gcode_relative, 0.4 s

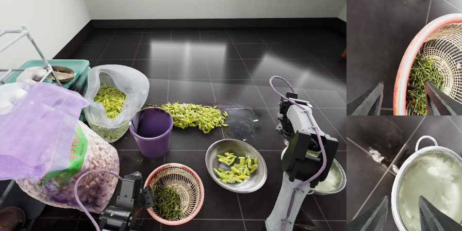R 420 -474 153, 3 -57 -82, -78 -53 34, 38. L 172 192 91, 57 -15 -80, 23 -91 34, 50. Camera -104 69 820, 70 2 -71, 2 -100 -1

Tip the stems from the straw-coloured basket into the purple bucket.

T1 G91 G1 X0.0 Y0.0 Z0.0 A0.0 B0.0 C0.0 S38.7
T2 G91 G1 X-1.0 Y-4.7 Z-14.0 A0.1 B0.4 C-0.3 S49.5
